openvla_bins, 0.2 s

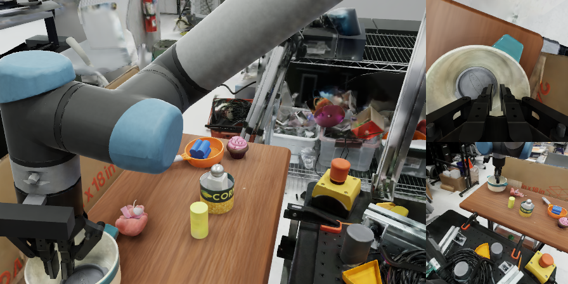R -218 176 525, -12 86 50, -99 -8 -9, 11. Camera 461, 0 -86 -50

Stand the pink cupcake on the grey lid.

128 112 119 128 128 128 33
